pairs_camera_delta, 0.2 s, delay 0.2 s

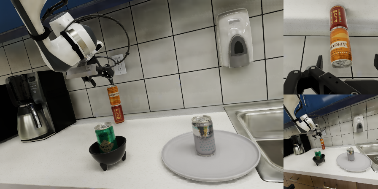R -183 -48 834, 29 63 72, -95 13 27, 88. Camera 293, -19 -97 -17

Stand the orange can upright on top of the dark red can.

done
